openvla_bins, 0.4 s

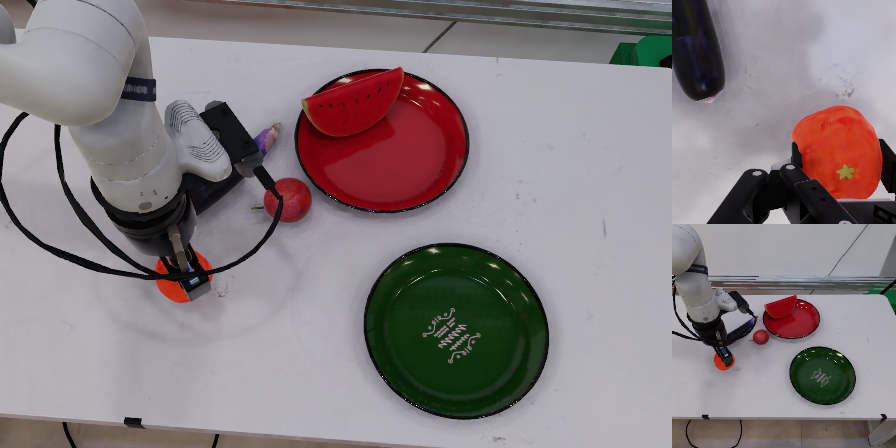R -182 54 804, -1 46 89, 56 74 -38, 55. Camera 813, 0 -47 -88

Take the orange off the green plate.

103 139 157 128 127 126 40
